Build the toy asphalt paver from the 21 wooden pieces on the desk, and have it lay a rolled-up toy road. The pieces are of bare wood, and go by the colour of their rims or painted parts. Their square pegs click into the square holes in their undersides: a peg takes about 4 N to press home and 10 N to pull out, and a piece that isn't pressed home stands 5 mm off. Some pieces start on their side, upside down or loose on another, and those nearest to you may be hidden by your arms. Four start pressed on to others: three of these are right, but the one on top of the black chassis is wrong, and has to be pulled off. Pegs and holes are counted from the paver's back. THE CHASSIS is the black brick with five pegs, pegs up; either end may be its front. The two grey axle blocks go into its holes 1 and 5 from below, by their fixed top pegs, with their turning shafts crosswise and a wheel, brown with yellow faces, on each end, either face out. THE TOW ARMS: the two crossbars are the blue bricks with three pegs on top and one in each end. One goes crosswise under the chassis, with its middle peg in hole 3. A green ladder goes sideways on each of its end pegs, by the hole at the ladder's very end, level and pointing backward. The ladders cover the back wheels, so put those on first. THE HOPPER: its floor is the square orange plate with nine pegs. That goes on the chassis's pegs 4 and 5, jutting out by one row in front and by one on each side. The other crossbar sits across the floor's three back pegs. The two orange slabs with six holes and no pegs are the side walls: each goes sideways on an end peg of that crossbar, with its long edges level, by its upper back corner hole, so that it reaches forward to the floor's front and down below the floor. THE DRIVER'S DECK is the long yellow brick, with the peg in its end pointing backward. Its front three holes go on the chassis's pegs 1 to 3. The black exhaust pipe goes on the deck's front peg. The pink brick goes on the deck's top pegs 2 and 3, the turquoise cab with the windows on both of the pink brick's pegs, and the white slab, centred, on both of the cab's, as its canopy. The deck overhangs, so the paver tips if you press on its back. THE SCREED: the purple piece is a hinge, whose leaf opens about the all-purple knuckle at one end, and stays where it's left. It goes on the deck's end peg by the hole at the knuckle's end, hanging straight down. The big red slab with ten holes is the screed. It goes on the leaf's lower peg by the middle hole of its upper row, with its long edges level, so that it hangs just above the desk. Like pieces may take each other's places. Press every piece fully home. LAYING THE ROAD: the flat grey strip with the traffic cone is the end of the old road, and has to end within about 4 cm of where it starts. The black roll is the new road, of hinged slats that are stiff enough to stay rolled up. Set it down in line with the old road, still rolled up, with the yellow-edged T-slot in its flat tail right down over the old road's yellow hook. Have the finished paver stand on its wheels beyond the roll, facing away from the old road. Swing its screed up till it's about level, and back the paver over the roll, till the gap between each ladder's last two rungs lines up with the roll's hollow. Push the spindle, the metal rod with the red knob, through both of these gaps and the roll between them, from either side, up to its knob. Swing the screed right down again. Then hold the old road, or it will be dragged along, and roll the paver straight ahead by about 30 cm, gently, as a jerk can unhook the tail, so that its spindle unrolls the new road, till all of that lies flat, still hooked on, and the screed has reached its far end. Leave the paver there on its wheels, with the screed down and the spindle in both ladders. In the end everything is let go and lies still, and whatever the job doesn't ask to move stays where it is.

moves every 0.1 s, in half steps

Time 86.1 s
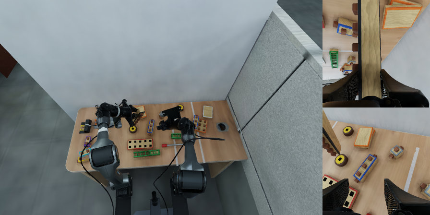C556 R504715373455575549587522545053 L465711384561570537462485591031

R359494554532424533500 L436492525456398431490
R360486556534424534500 L423500526462400425490
R357484555534424534500 L412506527468404420490
R355486547533426535500 L403510527470404416490
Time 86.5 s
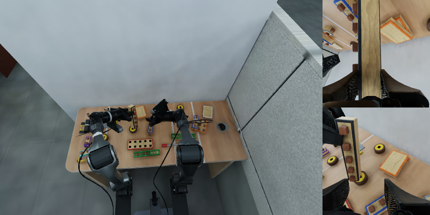C556 R482716384427558535557524578053 L455712387561557555422527557031

R357486543533430535500 L402514528471406413490
R381496528521452525500 L415516523475420425490
R405504513511474517500 L430514518481434440490
R443502499505488509500 L456508510489458463490
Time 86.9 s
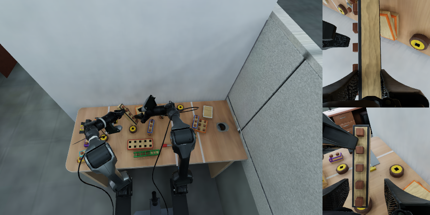C556 R461719390412545517529519594053 L441714390550542576426566513031

R471496497503496505500 L476504506494478481490
R489490497503498505500 L489502504495490491490
R496488500 L492502502497494495490
R496490497 L494502501497494495490
